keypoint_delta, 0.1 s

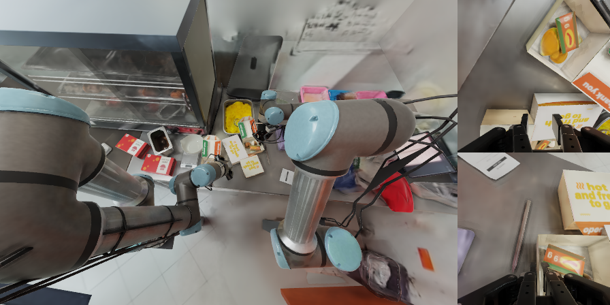R 185 825 419, 0 92 -39, -96 -11 -27, 10. L -22 748 248, 27 87 42, -51 -24 83, 36. Camera 866, -3 92 40, 100 3 0

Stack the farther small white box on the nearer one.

R502474499490499496509501502 L466485498468525465434523460
